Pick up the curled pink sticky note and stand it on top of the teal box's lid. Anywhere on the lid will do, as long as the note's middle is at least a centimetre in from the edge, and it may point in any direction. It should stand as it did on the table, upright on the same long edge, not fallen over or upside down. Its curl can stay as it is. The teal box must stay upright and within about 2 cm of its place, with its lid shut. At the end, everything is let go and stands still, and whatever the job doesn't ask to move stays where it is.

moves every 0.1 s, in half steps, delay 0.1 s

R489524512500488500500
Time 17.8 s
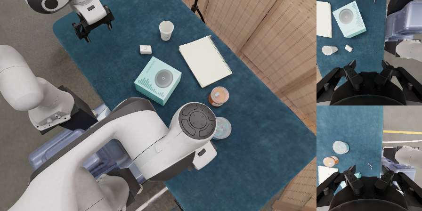C574 R516670267499600498420498439085e422582199 L442668370501600499420501440085e347583299

R476550524500478500500
R463574534500470500500
R455592540500468500500
R455594540501470501500
R455594540501470501500
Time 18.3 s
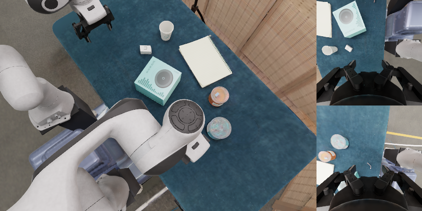C574 R512679272501600498430499429085e424581199 L442668370501600499420501440085e347583299

R454592542502470504500
R455588540502472504500
R455592540502472504500
R455594540502472504500
R458594537502472504500
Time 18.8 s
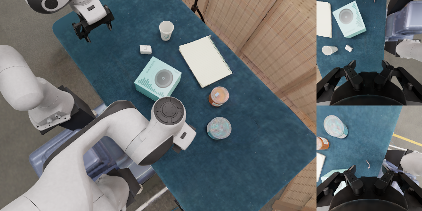C574 R505694279501600498443499418085e431579203 L442668370501600499420501440085e347583299

R458596534502472504500
R460600531502470504500
R462598530502472504500
R467594524502472504500
R473586521500474506500
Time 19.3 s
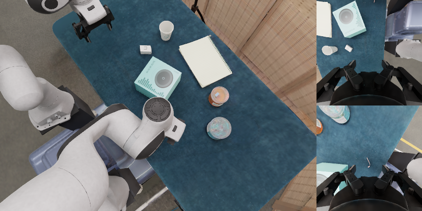C574 R500710284502600499458500409085e441576212 L442668370501600499420501440085e347583299

R477574517499476504500
R481562512499480504500
R485544511500486503500
R488538508500484503500
R489532506501482501500
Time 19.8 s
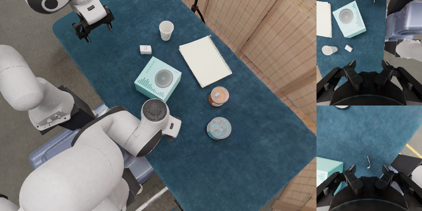C574 R498719286501600499468499405085e449575221 L442668370501600499420501440085e347583299

R489530506501482501500
R487530505500482503500
R489530503500484503500
R490530502500476503500
R490530502501470501500
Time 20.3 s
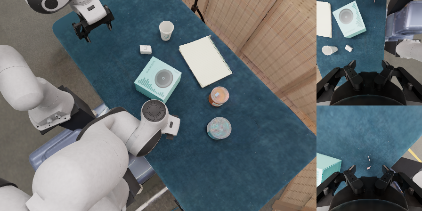C574 R497723287501600499477500403085e452575225 L442668370501600499420501440085e347583299

R492524500501474501500
R493520499500484503500
R494514497499490501500
R496510499
R496510499
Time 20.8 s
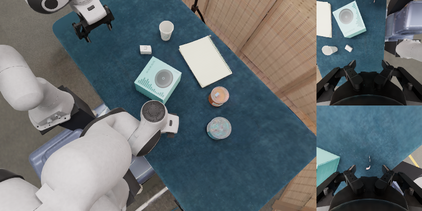C574 R497725287500600500487500401085e454575227 L442668370501600499420501440085e347583299

R496508499
R496508499
R499506499
R500504497
hold
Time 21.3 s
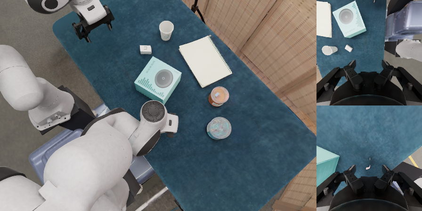C574 R496726287500600499488499401085e455575228 L442668370501600499420501440085e347583299

hold
hold
hold
R500518497500500500461
R500538494500500500461
R500552494500500500465
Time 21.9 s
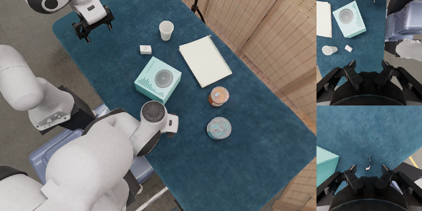C574 R497727287500600500489500401072e456576230 L442668370501600499420501440085e347583299

R498558493499500501474
R498550496499502501483
R501540499499502501493
R504526501
R506516503
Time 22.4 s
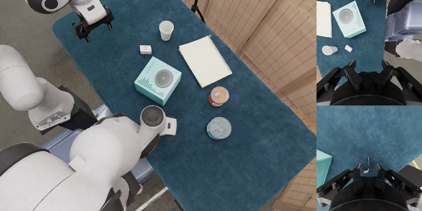C574 R495735285500600500491500400046e462577237 L442668370501600499420501440085e347583299

R506508505
R507506507
R507502507500504500460
R507502507500506500460
R506502505500506500460
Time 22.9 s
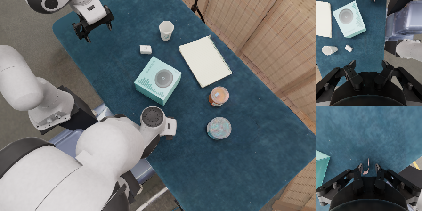C574 R495736286500600500491500400033e463578238 L442668370501600499420501440085e347583299

R506502505500506500467
R504502504500504500476
R504502501500504500486
hold
hold
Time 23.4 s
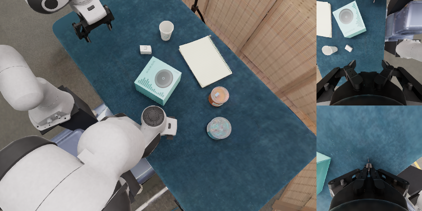C574 R496736286500600500488500401003e464578239 L442668370501600499420501440085e347583299

hold
hold
hold
hold
hold
hold
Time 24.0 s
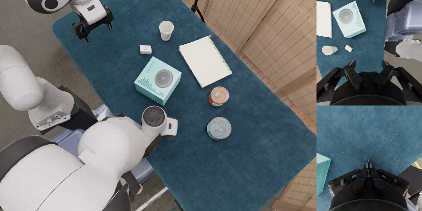C574 R497736286500600500488500401003e464578239 L442668370501600499420501440085e347583299

R497488500
R497476500
R497446503
R499416504
R500392511
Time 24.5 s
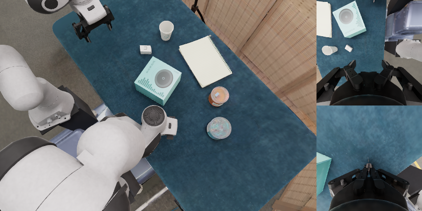C574 R497734287500600499489499401003e462578236 L442668370501600499420501440085e347583299

R501378520
R495402514
R490432507
R484460499
R483478495
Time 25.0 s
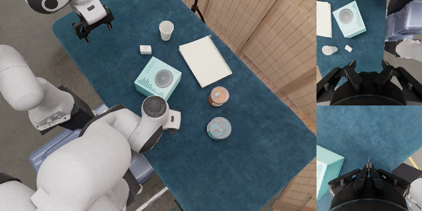C574 R499721290502600500489500401003e453575225 L442668370501600499420501440085e347583299

R481486494
R480486495
R483486498
R487488499
R493490496
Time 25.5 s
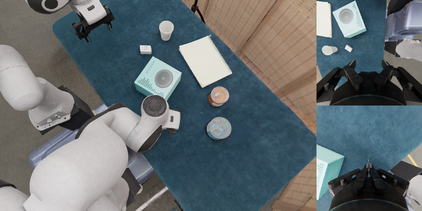C574 R497719290500600499487499401003e451575223 L442668370501600499420501440085e347583299

R497496494
hold
hold
R503504500
R503502503
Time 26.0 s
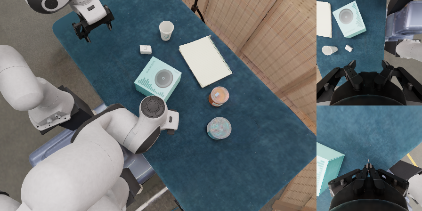C574 R496719289500600500488500401003e449575221 L442668370501600499420501440085e347583299

R503502503
R503502503
R503502503
R503502503
R503502503
R503502503
R503502503
R503502503
R502502504
R502502504
R502502504
R502502504
R501502501
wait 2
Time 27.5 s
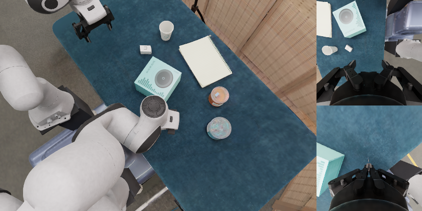C574 R497719289500600500488500401003e450575222 L442668370501600499420501440085e347583299

hold
hold
R502474510
R504446517
R506416541
R505392559
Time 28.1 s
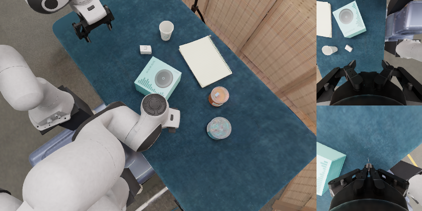C574 R498715292500600500489500401003e449575221 L442668370501600499420501440085e347583299

R505402575
R502422583
R499448581
R496474584496504502497
R499492589494504503497
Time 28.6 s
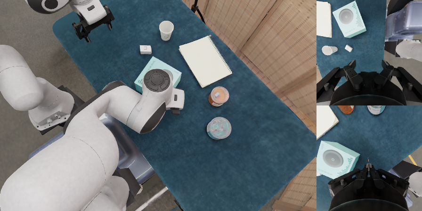C574 R500701307501600503491503400003e449575221 L442668370501600499420501440085e347583299

R502504589494506503497
R505508595493506505497
R508508597492506503497
R508506594493506502497
R510510596494506500497
